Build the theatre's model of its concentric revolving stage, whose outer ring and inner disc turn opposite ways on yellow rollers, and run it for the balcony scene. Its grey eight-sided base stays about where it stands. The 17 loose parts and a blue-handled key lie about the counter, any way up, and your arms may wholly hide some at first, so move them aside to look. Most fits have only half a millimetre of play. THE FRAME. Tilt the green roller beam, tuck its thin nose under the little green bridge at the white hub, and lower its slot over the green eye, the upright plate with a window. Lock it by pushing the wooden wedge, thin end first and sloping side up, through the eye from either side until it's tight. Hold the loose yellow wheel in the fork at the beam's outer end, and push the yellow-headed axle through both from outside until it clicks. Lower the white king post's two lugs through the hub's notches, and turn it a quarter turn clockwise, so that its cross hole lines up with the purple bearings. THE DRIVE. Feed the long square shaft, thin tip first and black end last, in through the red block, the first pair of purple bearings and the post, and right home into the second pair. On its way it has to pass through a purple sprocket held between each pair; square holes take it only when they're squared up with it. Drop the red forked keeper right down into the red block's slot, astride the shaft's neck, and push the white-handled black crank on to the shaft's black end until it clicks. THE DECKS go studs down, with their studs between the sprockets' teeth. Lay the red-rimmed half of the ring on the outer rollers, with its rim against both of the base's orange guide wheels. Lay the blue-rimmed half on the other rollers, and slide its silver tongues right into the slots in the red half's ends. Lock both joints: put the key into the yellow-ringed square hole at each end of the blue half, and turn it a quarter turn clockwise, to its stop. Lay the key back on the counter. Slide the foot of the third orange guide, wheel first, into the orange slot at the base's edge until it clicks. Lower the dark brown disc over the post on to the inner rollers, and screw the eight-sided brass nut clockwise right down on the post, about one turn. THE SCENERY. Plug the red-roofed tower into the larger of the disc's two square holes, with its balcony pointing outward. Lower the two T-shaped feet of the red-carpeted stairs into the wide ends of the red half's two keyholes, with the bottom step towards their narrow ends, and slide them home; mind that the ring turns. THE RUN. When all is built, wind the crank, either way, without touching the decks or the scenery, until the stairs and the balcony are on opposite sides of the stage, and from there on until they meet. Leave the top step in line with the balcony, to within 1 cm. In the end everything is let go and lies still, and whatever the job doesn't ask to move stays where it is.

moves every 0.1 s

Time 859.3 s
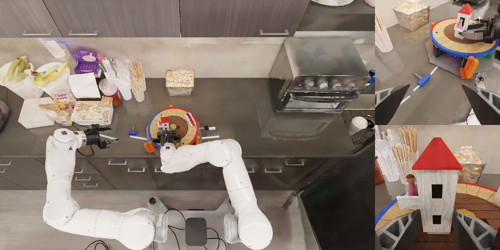C559 R470782414487533593599500514036e537707340 L407767395563561548561501420077e387723288

R501507500
R500503501
hold
hold
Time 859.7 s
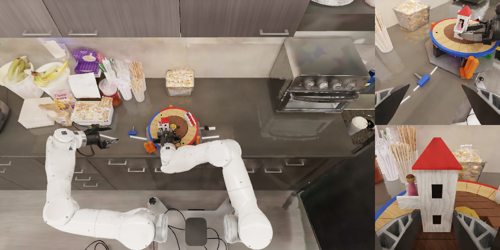C559 R470783415487533593599501514036e537709341 L407767395563561548561501420077e387723288

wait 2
R500501499500499500514
R500501499500499500511
R501501499500500500509
hold
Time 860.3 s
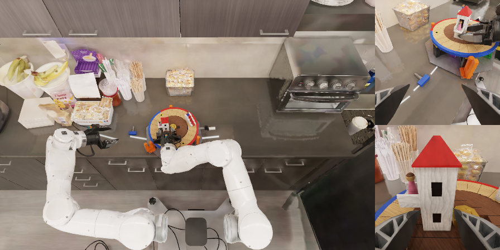C559 R470783414486533593599501514046e537708341 L407767395563561548561501420077e387723288

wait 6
R502493487
R504486474
R500489480
R506493489498497496500
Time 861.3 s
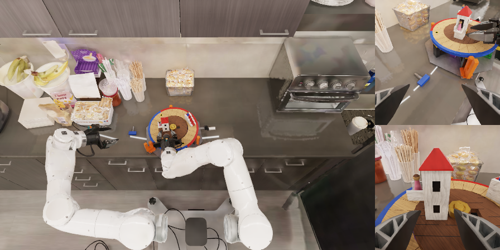C559 R472780407486534593599499515046e539703339 L407767395563561548561501420077e387723288

R514494492496496492500
R520494497494493489500
R523497501493491486500e531482499
R526497505494492486500e530483498
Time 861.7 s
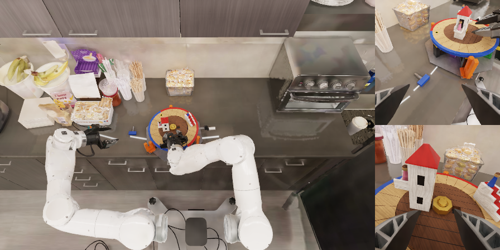C559 R480779406483545588595483527046e548696338 L407767395563561548561501420077e387723288

R524498504495492488500
R525498504495491488500
R526499504494490487500
R528497505494490487500
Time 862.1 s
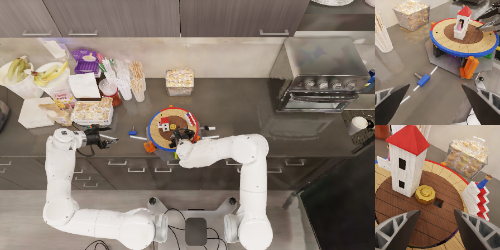C559 R490780407480556580585469543046e558688335 L407767395563561548561501420077e387723288

R528497506495490488500
R529498506495490488500
R530499505494489488500
R531498505495488489500
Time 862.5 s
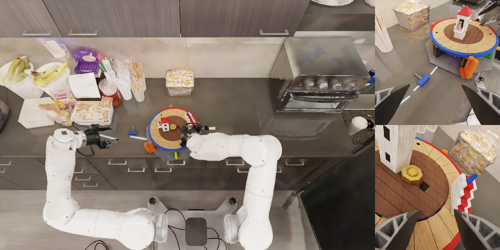C559 R501780408478567571569459560046e566682330 L407767395563561548561501420077e387723288

R532498506495489489500
R532499506495489489500
R530497507496488490500
R531498507495487490500
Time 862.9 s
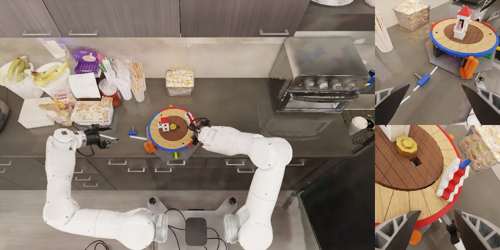C559 R513780409476576560548455575046e571678326 L407767395563561548561501420077e387723288

R530498506495487490500
R530498507496487491500
R528499506495487491500
R527499506495487492500
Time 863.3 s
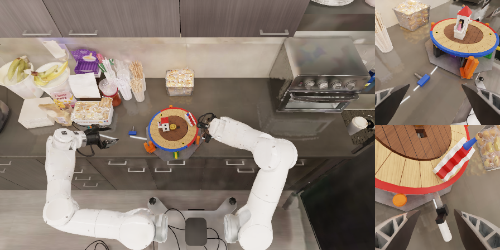C559 R525781410475584549525457587046e573677324 L407767395563561548561501420077e387723288

R525499507496486493500e506503501
R524500506496487493500
R520502505497490495500
R516501504497492496500
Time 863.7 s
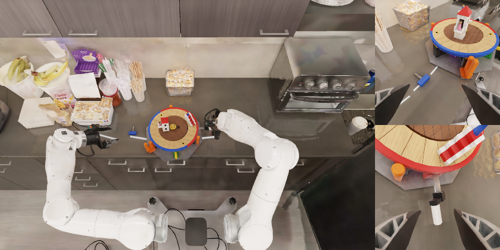C559 R533781412475589539504461592046e575678325 L407767395563561548561501420077e387723288

R510501502498495497500
R508500503499496498500
R507502501498495498500
R509501502499495498500
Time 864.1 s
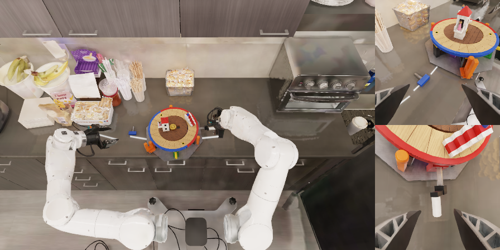C559 R537781412475590535496463593046e575679326 L407767395563561548561501420077e387723288

R507501502499496498500
R507501502498496498500
R507501501498496498500
R506501502499497498500
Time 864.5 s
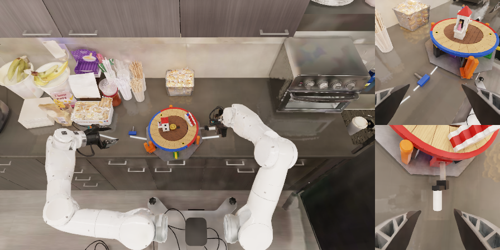C559 R540782412475592531490465593046e575680327 L407767395563561548561501420077e387723288

R503501501
hold
hold
hold
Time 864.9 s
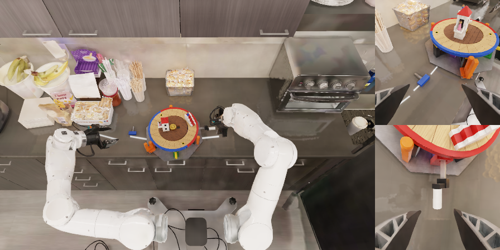C559 R540782413476592531489466593046e575681327 L407767395563561548561501420077e387723288

R497509504500500500488
R495517507500500500488
R494517506500500500493
R494512505
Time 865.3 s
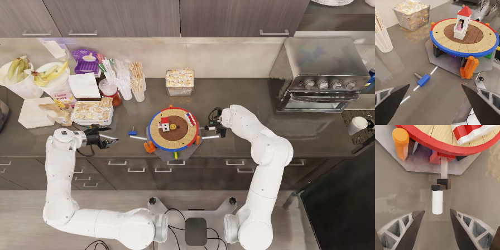C559 R539788415476592531489466593035e573684330 L407767395563561548561501420077e387723288

R494510505
R495509504
R496507503
R497504503
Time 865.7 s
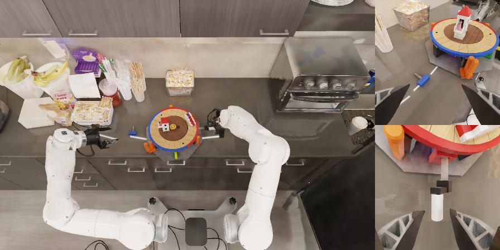C559 R538791416476592531489466593035e572686332 L407767395563561548561501420077e387723288

R497504503
R496505503
R496506502
R497504502
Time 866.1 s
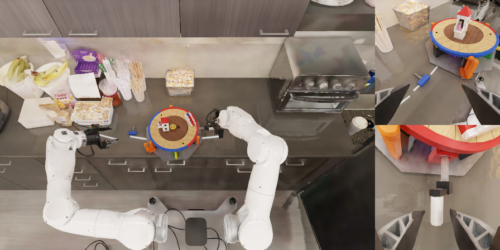C559 R537794417476592531489466593035e572688334 L407767395563561548561501420077e387723288

R498502502
R498500501
R498499500
R498499500
R498499500
R498499501
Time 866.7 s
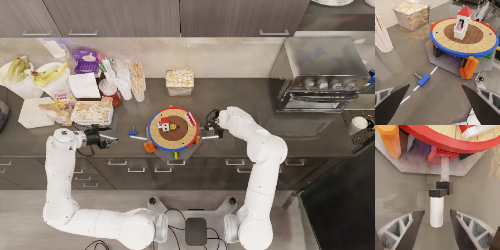C559 R537794417476592531489466593035e571688334 L407767395563561548561501420077e387723288

hold
R499499500500500501495
R500500500500500500495
R500500500500500500495
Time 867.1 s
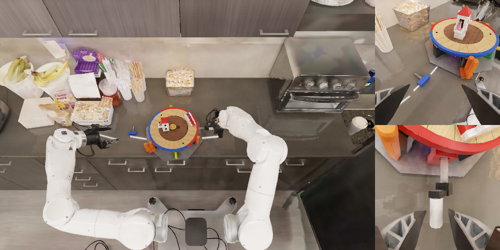C559 R537794417476592531489466593030e571688334 L407767395563561548561501420077e387723288

R500500500500500500495
R500500500500500500495
R500500500500500500495
R500500500500500500495
